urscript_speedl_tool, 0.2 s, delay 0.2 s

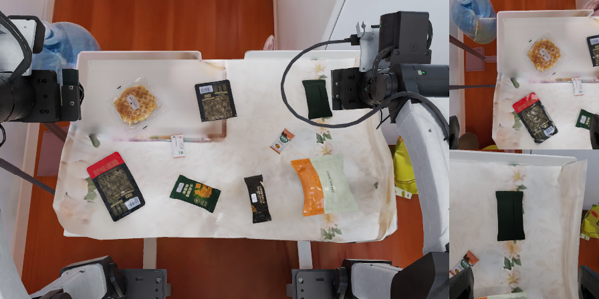R 232 683 347, -4 89 45, 100 0 8, 76. L -268 548 273, 0 87 49, 100 0 -1, 98. Camera 864, -1 95 32, 100 1 0

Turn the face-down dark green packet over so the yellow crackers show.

speedl(in_tool([0.016, -0.020, 0.106, 0.03, 0.00, -0.04]), a=5) # right
rq_move(59) # right
speedl(in_tool([0.000, 0.000, 0.000, 0.00, 0.00, 0.00]), a=5) # left
rq_move(0) # left
